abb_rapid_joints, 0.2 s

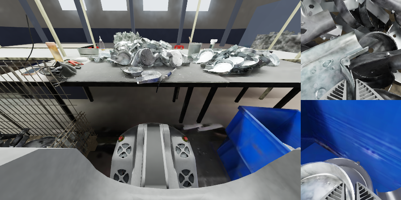R joints -97 -44 46 -59 41 -42 -5, 24 -917 -347, 36 -59 -72, -84 -55 4, 14. L joints 130 16 -63 -94 -64 48 17, -211 785 -407, 25 49 -83, 93 -36 7, 11. Base. Camera -240 24 277, 81 0 -59, 0 -100 1
T_ROB_R: MoveAbsJ [-97.2,-43.9,45.8,-59.2,40.8,-41.7,-4.9], vmax, fine, tool0;
T_ROB_R: g_MoveTo 14.3;
T_ROB_L: MoveAbsJ [129.5,15.7,-62.8,-93.7,-64.4,47.9,16.9], vmax, fine, tool0;
T_ROB_L: g_MoveTo 11.3;
Set_base [0.0,0.0,0.0];

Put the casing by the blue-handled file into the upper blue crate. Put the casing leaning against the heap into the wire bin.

T_ROB_R: MoveAbsJ [-97.0,-43.9,45.8,-59.1,40.7,-41.6,-5.0], vmax, fine, tool0;
T_ROB_R: g_MoveTo 0.0;
T_ROB_L: MoveAbsJ [129.4,15.8,-62.7,-93.5,-64.3,47.8,16.8], vmax, fine, tool0;
T_ROB_L: g_MoveTo 0.0;
Set_base [-0.1,0.0,0.0];
